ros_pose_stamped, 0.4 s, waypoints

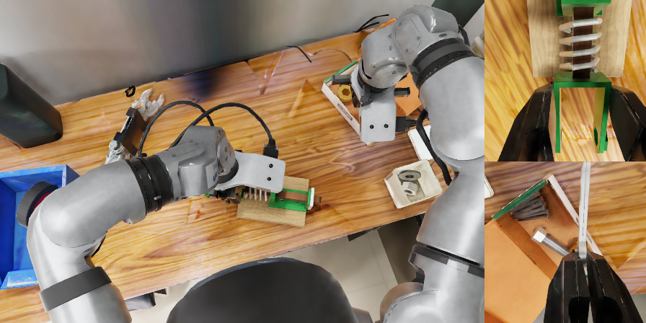R 325 -257 97, 9 -12 -99, 24 97 -9, 5. L 251 -23 50, -10 -21 -97, -91 42 0, 38. Camera 87 15 698, 30 -8 -95, -27 -96 0
right_pose: {position: {x: 0.3252, y: -0.2573, z: 0.0971}, orientation: {x: 0.117, y: 0.990, z: -0.053, w: 0.051}}
right_gripper: {position: 0.0052}
left_pose: {position: {x: 0.2509, y: -0.0227, z: 0.0495}, orientation: {x: 0.537, y: -0.835, z: 0.063, w: 0.100}}
left_gripper: {position: 0.0380}

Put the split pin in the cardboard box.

right_pose: {position: {x: 0.3323, y: -0.2746, z: 0.0972}, orientation: {x: 0.105, y: 0.989, z: -0.073, w: 0.073}}
right_gripper: {position: 0.0018}
left_pose: {position: {x: 0.2517, y: -0.0224, z: 0.0497}, orientation: {x: 0.537, y: -0.836, z: 0.062, w: 0.099}}
left_gripper: {position: 0.0000}
